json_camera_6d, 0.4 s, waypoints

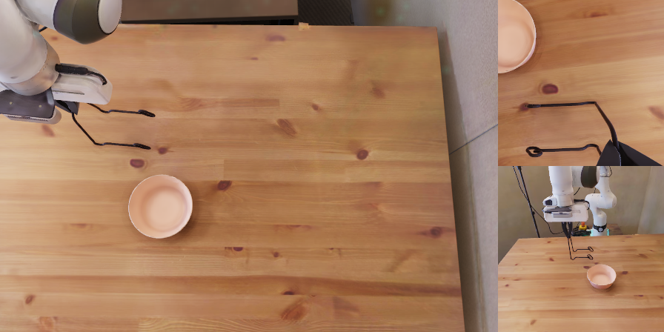R -328 -108 847, 2 25 97, -99 -10 5, 5. Camera 954, -1 -23 -97
{"arm": {"position": [-0.328, -0.108, 0.847], "rotation": [-0.110, 0.962, -0.250, -0.994, -0.101, 0.048], "gripper": 0.005}}

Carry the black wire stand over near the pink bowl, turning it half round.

{"arm": {"position": [-0.339, -0.094, 0.867], "rotation": [-0.135, 0.963, -0.231, -0.991, -0.129, 0.042], "gripper": 0.000}}
